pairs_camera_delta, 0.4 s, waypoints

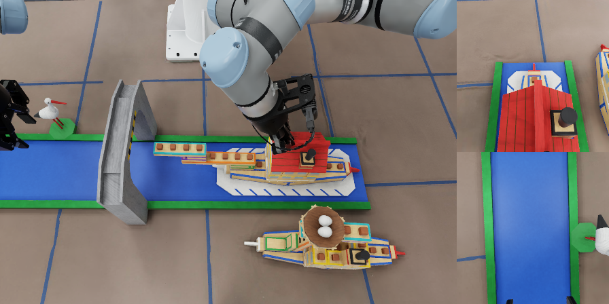R -436 -41 632, -4 42 91, 0 -91 42, 57. L 139 -27 673, 47 38 80, -2 91 -42, 10. Camera 791, 5 -42 -91

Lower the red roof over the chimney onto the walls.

R: position x=+0 y=+0 z=+0 grip=+1 | L: position x=-1 y=+5 z=+12 rotation rx=+0.0 ry=-0.1 rz=-0.1 grip=-10
